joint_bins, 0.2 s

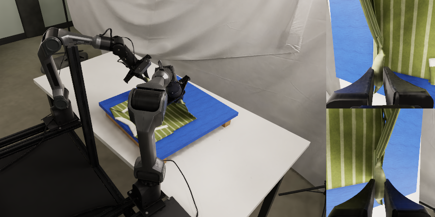R joints 41 81 -59 -16 40 -46, 323 -125 207, 55 17 -82, 84 -7 54, 12. L joints -26 87 -67 6 42 63, 340 105 203, 51 -18 -84, -84 9 -53, 12. Camera -402 -759 866, 57 57 -60, 71 -70 1

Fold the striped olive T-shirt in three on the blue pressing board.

141 122 152 101 115 164 0 119 120 153 144 111 106 0
